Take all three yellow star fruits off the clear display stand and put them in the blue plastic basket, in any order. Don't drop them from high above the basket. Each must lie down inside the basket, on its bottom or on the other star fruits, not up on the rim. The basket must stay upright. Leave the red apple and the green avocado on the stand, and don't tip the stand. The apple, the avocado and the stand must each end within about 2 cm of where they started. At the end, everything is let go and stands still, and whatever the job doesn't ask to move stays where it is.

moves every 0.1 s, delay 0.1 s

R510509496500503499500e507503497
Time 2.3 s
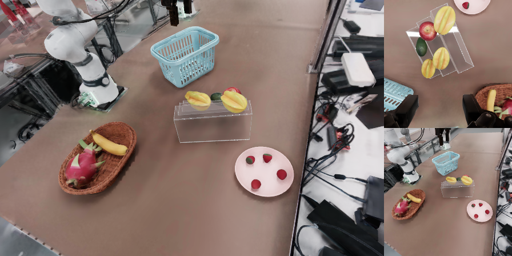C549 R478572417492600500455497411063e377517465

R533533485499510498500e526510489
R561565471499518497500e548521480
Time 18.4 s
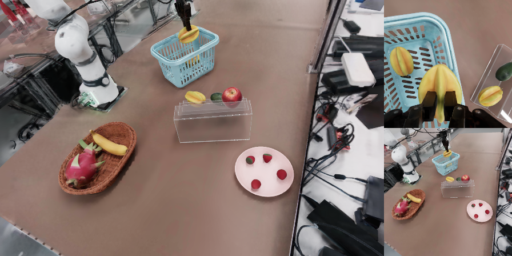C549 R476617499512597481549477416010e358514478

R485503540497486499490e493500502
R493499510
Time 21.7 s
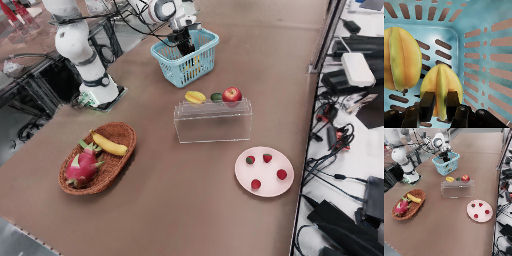C549 R472669509515597480558475423020e387520484

R500499501500500500511
R501498500500500500505
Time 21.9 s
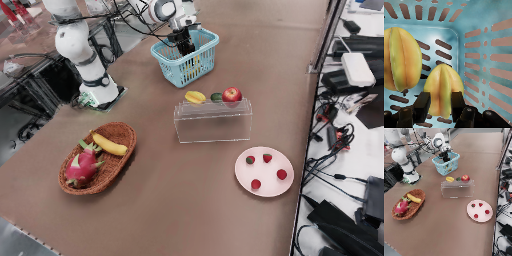C549 R472669509515597480558475423032e387520484

R500475500
R499453500
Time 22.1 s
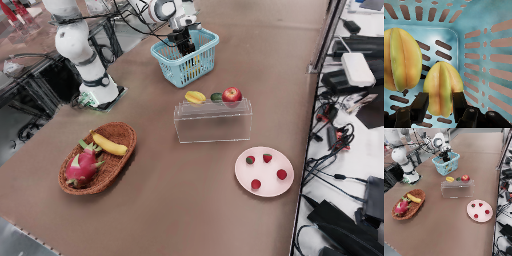C549 R473667509515597480558475423035e385520484

R498436501
R496439501
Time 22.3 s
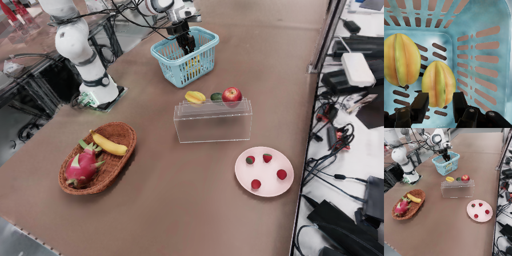C549 R473656509516597480558474423035e377517483

R498445501
R499444501
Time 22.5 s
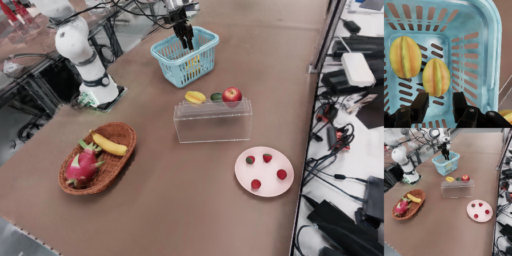C549 R473643510516597480558475423035e368515481

R498444491501506501500
R498446481502512501500
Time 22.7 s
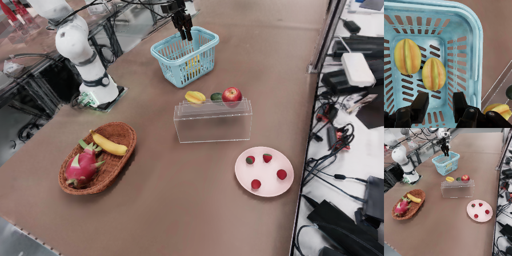C549 R472631509516597480557475422035e361514480

R501451468503514501500
R501455465503513500500
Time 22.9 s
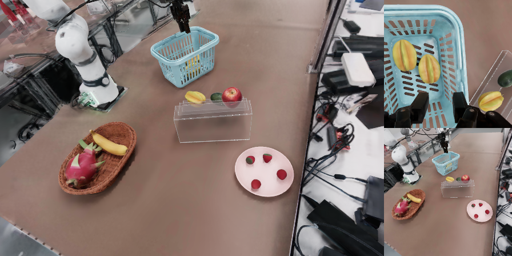C549 R472620504513597480549476416035e356514478

R500476478502507500500
R499494495
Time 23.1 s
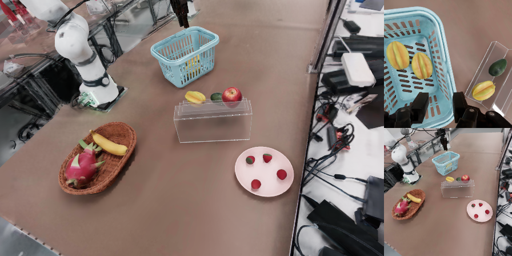C549 R473610496512598482541478411035e352514477

R499506505
R502503502
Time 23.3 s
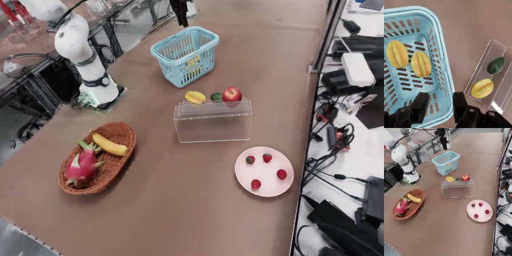C549 R472611497512598482542478412035e352514477

R502499499
hold
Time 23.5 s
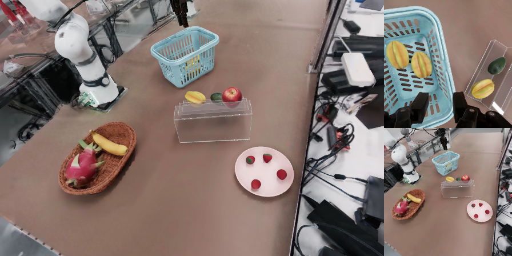C549 R472611497512598482541478412035e352514477

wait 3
R504508489502507501500e506500500
R512528462507524501500e520500499
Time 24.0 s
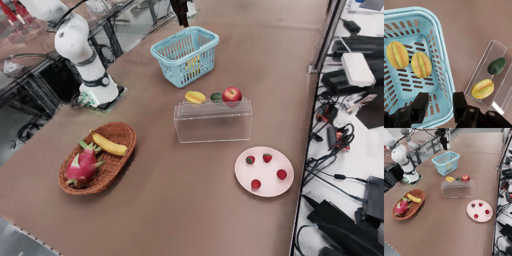C549 R473611496511598482539479411035e353514477

R518552426512543501500e536501496
R516568400514555500500e545503490
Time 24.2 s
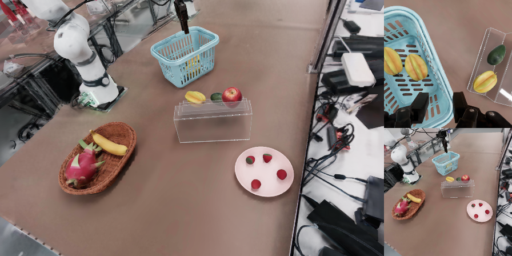C549 R475618486506599486517485403035e357514476

R503568395512558500500e543505484
R492555409509551500500e534506483
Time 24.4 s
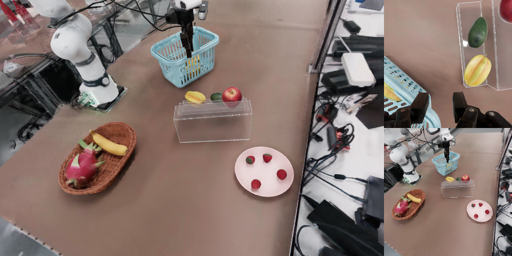C549 R477633463501600494473495404035e366515474

R490534442505532500500e520505488
R497511481502512499500e506502496
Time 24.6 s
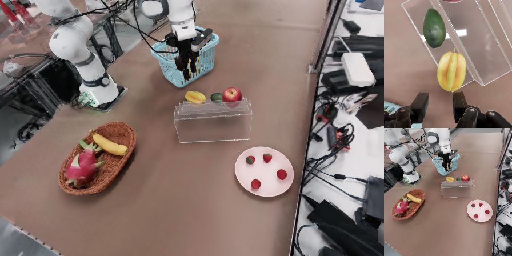C549 R475644444500600499443499418035e373516470

R502499505
R501498506
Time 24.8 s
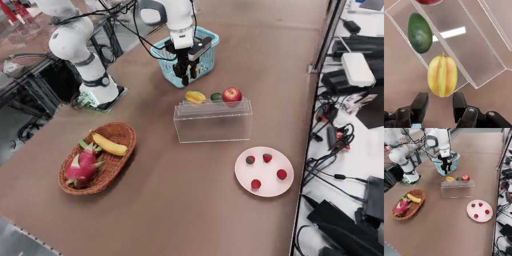C549 R475645442501600500439500421035e374516469

R498501500
hold
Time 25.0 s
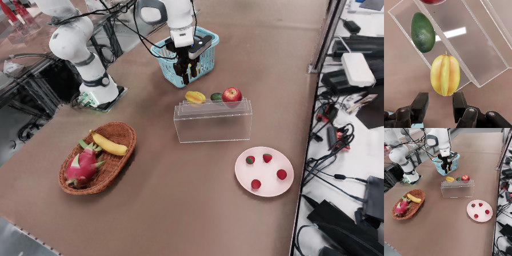C549 R475645443501600500438501421035e374516470

hold
hold
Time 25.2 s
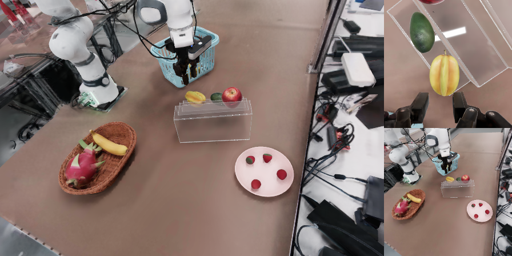C549 R475645443501600500438501421035e374516469

R503514498
R505528495500501500500
R508539492
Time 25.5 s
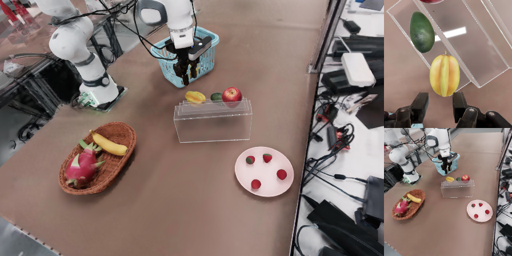C549 R475648442501600500438501421035e376517469

R509538492500502500500
R506526496
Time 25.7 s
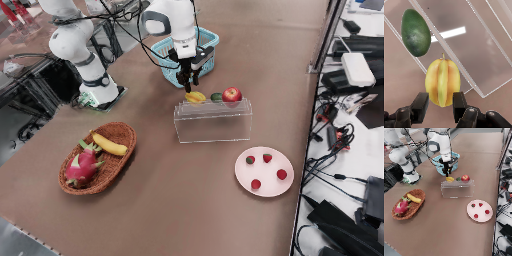C549 R476657441500600500437500422035e382519469

R502519499
R501511500500500500495
